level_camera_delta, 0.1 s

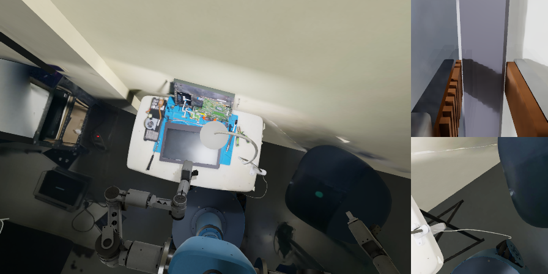R 556 922 -168, 10 84 52, 66 33 -67, 68. L -90 1306 58, 8 82 57, -12 58 -81, 18. Camera 1329, 0 99 16, 100 0 0

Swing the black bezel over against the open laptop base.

R500500500 L500501501500501500482
